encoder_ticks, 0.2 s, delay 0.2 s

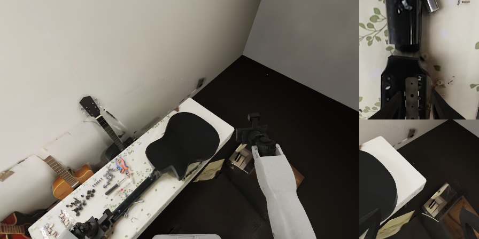R joints 6 -8 0 96 0 -40 1, 595 -280 390, 78 -6 -63, 3 -99 13, 89. L joints -25 37 -14 -72 -7 21 28, 205 440 79, 13 -11 -99, -68 -73 -1, 34. Torso joints -30. Base. Camera 157 57 1126, 56 -1 -83, -1 -100 1
2113,1952,2054,3145,2046,1596,2056,89,1761,2466,1887,1232,1964,2284,2371,34,-30,0,0,2048

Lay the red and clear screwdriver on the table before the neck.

2113,1952,2054,3145,2046,1596,2056,89,1821,2469,1865,1239,1946,2310,2393,34,-30,0,0,2048
